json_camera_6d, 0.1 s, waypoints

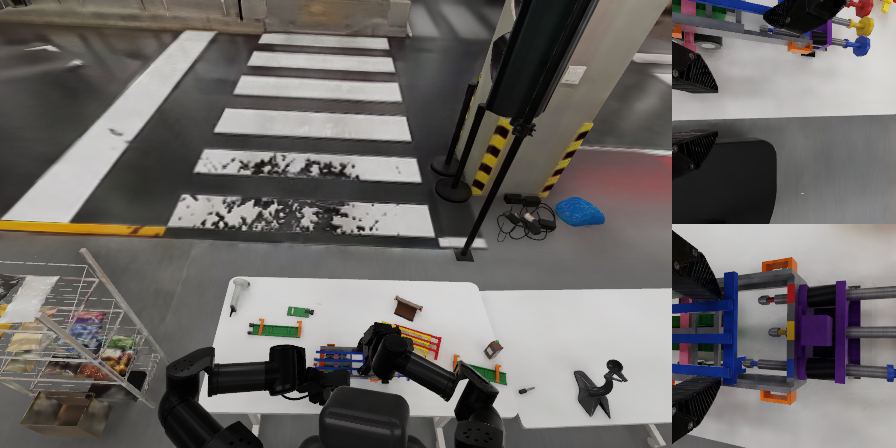R 91 516 1293, -29 65 70, -2 72 -69, 69. L 10 607 1182, 48 61 63, -2 73 -69, 34. Camera 1398, 3 -69 -72
{"right": {"position": [0.091, 0.516, 1.293], "rotation": [0.956, 0.216, 0.198, -0.021, 0.725, -0.689], "gripper": 0.069}, "left": {"position": [0.010, 0.607, 1.182], "rotation": [0.879, -0.314, -0.358, -0.021, 0.725, -0.688], "gripper": 0.034}}

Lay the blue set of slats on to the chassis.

{"right": {"position": [0.091, 0.523, 1.299], "rotation": [0.956, 0.217, 0.196, -0.022, 0.720, -0.693], "gripper": 0.029}, "left": {"position": [0.010, 0.607, 1.182], "rotation": [0.881, -0.316, -0.352, -0.014, 0.727, -0.686], "gripper": 0.034}}
